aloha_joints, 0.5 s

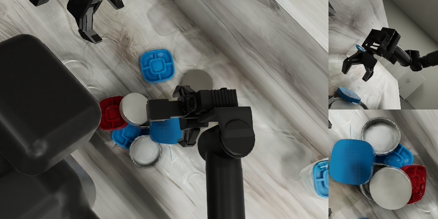R joints -20 -34 52 -101 35 -6 87, 282 -81 74, -26 21 -94, 60 80 1, 106. L joints -16 40 -45 -50 21 -89 -53, 300 166 196, 0 -100 0, -71 0 -71, 107. Camera 145 -180 1201, 11 12 -99, 74 -68 0
[-0.271, 0.692, -0.789, -0.872, 0.367, -1.551, -0.931, 1.00, -0.349, -0.592, 0.903, -1.757, 0.618, -0.102, 1.526, 1.00]

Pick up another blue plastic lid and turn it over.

[-0.271, 0.692, -0.789, -0.872, 0.367, -1.551, -0.931, 1.00, -0.315, -0.636, 0.912, -1.794, 0.559, -0.003, 1.475, 1.00]
